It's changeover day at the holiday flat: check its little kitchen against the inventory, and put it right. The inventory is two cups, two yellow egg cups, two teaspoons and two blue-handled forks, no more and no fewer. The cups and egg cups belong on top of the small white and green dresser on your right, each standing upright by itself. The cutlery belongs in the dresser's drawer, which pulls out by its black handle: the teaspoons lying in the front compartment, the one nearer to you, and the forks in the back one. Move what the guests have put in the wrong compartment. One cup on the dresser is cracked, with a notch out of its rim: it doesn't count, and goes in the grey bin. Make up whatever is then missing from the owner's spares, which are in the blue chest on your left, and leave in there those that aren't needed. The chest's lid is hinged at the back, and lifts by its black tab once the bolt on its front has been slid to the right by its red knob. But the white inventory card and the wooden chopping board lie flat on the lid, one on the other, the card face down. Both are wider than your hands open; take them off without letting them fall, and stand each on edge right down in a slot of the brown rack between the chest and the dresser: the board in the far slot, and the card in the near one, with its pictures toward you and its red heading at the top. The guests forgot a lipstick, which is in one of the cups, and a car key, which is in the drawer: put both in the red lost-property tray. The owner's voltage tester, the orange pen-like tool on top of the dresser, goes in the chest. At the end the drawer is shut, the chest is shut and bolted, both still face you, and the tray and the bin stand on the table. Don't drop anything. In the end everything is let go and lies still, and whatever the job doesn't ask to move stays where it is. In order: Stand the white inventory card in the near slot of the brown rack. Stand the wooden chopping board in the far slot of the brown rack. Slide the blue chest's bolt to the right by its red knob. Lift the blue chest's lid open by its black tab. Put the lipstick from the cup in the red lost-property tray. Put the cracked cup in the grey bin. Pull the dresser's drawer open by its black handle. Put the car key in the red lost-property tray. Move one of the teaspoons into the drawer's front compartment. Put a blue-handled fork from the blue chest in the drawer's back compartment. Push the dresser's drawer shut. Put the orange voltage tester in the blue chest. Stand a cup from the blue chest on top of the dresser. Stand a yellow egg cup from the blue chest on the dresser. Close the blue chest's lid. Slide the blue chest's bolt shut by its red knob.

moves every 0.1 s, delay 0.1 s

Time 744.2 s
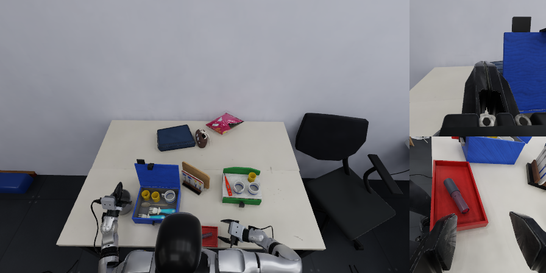C549 R519739323414540532526480594062e570689282 L409706361508473596600499492000e420719274

R533490533504541512500 L487501492
R535491535500542512500 L492501496
R534489542495542511500 L496500498
R533488547491542510500 L497500498
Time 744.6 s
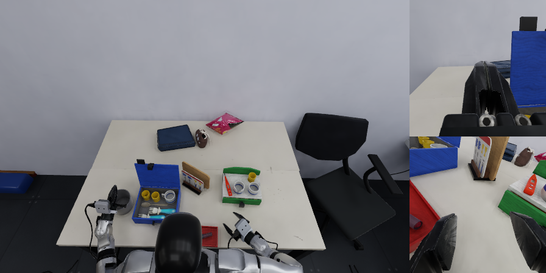C549 R531734336441524577575482563062e570689278 L404707358507471596600498492000e419718273

R530487551488540509500 L497499498
R527486552486538508500e500499514 L497499498
R521490545487530505500 L498500499
R516493537489523504500
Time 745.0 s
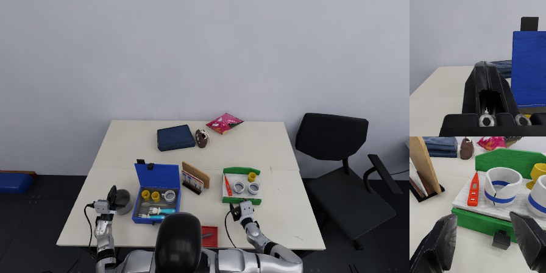C549 R541729354480530593598498521062e570688281 L403707357507472596600499492000e419718273

R510496525493513501500
R507500515496507500500
R506501507498503498500
R505499504
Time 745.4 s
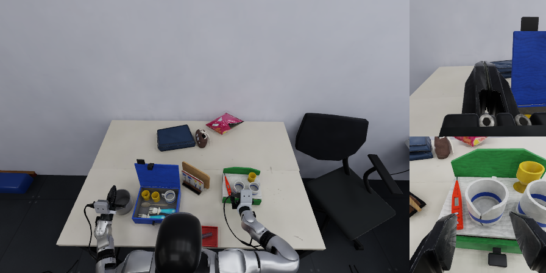C549 R543728362493538592600503506062e569691285 L403707357507472596600499492000e419718273

R503497503
R503496503
R503496503
R503495503
R502496503
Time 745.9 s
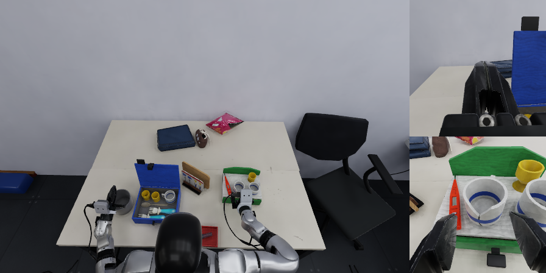C549 R544728362494539592600502505062e569691286 L403707357507472596600499493000e419718273

R501497502
R501498501
hold
hold
